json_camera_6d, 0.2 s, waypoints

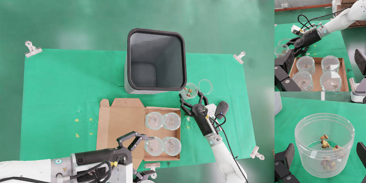R 268 -2 916, -34 -85 40, 93 -26 25, 97. L 55 197 539, 88 2 47, 2 100 -8, 97. Camera 850, 21 -17 -96
{"right": {"position": [0.268, -0.002, 0.916], "rotation": [0.109, -0.463, -0.880, 0.934, -0.257, 0.250], "gripper": 0.097}, "left": {"position": [0.055, 0.197, 0.539], "rotation": [0.473, -0.077, -0.878, 0.016, 0.997, -0.079], "gripper": 0.097}}

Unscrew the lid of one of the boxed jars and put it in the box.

{"right": {"position": [0.268, -0.005, 0.916], "rotation": [0.113, -0.463, -0.879, 0.936, -0.248, 0.251], "gripper": 0.062}, "left": {"position": [0.054, 0.196, 0.539], "rotation": [0.473, -0.077, -0.878, 0.018, 0.997, -0.078], "gripper": 0.097}}
